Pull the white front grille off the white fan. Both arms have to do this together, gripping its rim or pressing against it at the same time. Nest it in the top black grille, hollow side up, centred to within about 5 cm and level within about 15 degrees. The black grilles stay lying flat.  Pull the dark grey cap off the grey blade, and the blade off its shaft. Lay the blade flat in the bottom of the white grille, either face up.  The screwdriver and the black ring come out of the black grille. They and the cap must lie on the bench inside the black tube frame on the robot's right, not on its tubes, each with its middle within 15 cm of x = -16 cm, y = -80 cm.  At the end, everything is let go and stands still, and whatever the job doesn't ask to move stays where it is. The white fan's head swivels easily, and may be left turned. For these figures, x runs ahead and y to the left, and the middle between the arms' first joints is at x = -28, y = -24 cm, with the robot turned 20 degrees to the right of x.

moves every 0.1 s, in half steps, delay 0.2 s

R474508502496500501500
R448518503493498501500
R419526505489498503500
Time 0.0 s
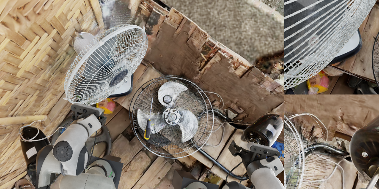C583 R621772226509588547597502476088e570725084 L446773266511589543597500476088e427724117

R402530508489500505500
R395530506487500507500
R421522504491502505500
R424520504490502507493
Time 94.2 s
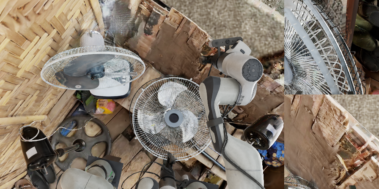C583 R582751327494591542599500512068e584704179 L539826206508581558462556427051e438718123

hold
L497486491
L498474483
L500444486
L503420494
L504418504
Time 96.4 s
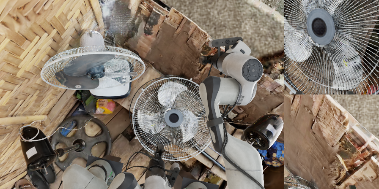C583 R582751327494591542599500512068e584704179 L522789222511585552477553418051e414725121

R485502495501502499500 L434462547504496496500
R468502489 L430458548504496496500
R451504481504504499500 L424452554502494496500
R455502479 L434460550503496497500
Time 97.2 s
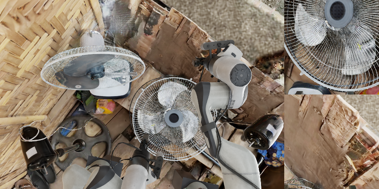C583 R574752325496589545599499510068e583702175 L507775233516586549486551415051e407731119

R430506462506506503500 L430448548504492499500
R431506463507506502500 L428442547504492499500
R424506462507508502500 L423434549501492499500
R437504466507506502500 L433444542501492499500
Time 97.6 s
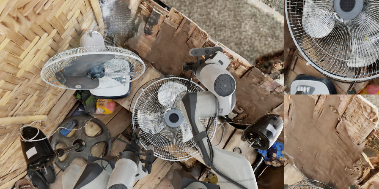C583 R564752321497588547600499508068e583700170 L499770238518586548491550414051e407734117

R433504465507506502500 L433444542501492499500
R433504465507506502500 L430442542501492499500
R426504463507508502500 L423436544501492499500
R440504469506506503500 L434446538501492501500
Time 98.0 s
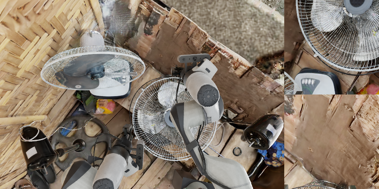C583 R551753315499586551600498505068e582699165 L490761244520586547496549413051e408734116

R437504469506508503500 L433444537501492501500
R437504469507508502500 L431442538500492500500
R429504466507508502500 L424436542500492500500
R438504470506506500500 L436448540499492501500
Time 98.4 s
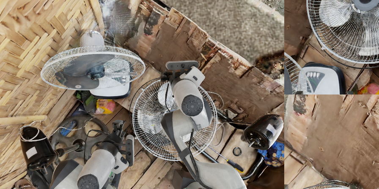C583 R540754311500584554600498503068e582698162 L481753248522585547501548412051e410734115

R437502469507508502500 L437446541499492501494
R436502470507508502500 L437444544497492503494
R429502469507508502500 L430438548496492501495
R443502475506508503500 L440450547496492504500
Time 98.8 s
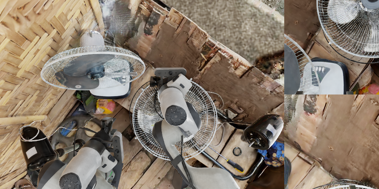C583 R529755306502582557600498500068e581698160 L473745250525584547506547412047e410734115

R440502475507508502500 L438448548494492503500
R437502475507508502500 L437444550494492503500e522442537
R427504470507510502500 L430438551494492503500e520440541
R441504476506508500500 L441446545496494504500
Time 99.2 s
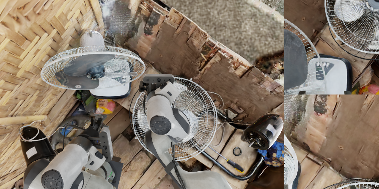C583 R518755301503579561600499497068e579698159 L464737254527584547510546412044e411731117

R440506478506508500500 L441444545496494504500
R437508480506510500500 L438442545496492504500
R427510479506510500500 L433436548494492503500
R439512486504510499500 L443446544496492504500
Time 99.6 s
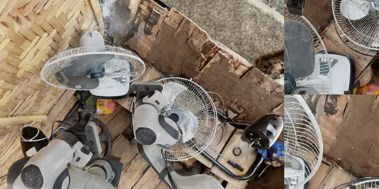C583 R507755296503577564600500495068e578698158 L456729257529584546515543411044e411727121

R434512489504508499500 L440444547496492504495
R428508494507508499500 L437442547496492504495
R418506495510508499500 L430436548494492503495
R431506500508508500500 L443446544496494504500
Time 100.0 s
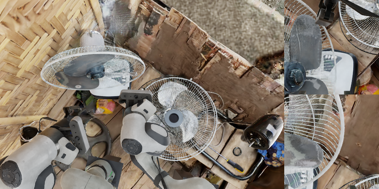C583 R498756290504574567600500494068e576698158 L449722260530584545519541411044e411723124

R425508500511506500500 L441442545496492504500
R424508501514506500500 L442440547496492504500
R414508500517504500500 L438432548494492503500
R428510503514504500500 L448442544494494503500
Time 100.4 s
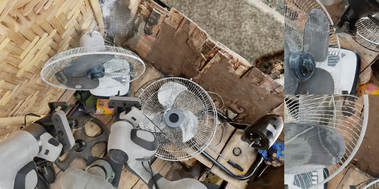C583 R485757286505569572600500493068e572699159 L438713263532584544524538411040e412718130

R428510506517502500500 L450440546494496503500
R429508510521500499500 L452436549494496500500
R423508510525498501500 L449428548496496498500
R436510511520498500500 L464438546
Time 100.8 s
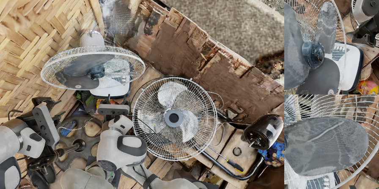C583 R475758283504563577600501494068e569700161 L430706266531584544528536411040e412714135

R428512514527494502500 L485454539
R426510518531492501500 L504472533
R435510518527494502500 L514484526
R437514516524492502500 L517488523
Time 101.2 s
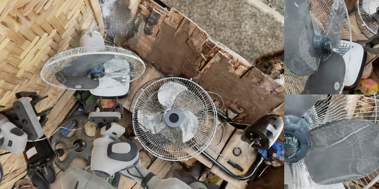C583 R464759282500550587600500500068e564702163 L421698269531584543531534411040e413709142

R444510520524494502500 L517490520
R449506522521494502500 L515488519
R454506522518496502500 L515488519
R463504522516498502500 L515488519
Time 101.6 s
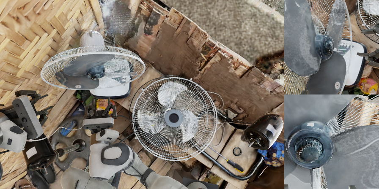C583 R456761281494537593600500506068e561703165 L421698270531585543531534411040e413709143

R475504529511502503500 L515490519
R484504535507504502500 L517490520
R489504541504506502500 L512492519
R489504544504506502500 L511492517
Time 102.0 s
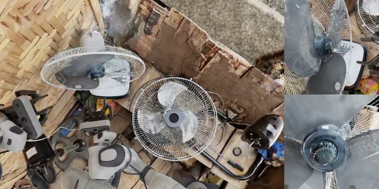C583 R451762281490530595599499510068e558705166 L421697270531585543531534411040e413708143

R491506545504506502500 L511492514
R491506539503504503500 L511492514
R494504534503504503500 L510492513
R494502528501504504500 L510492513
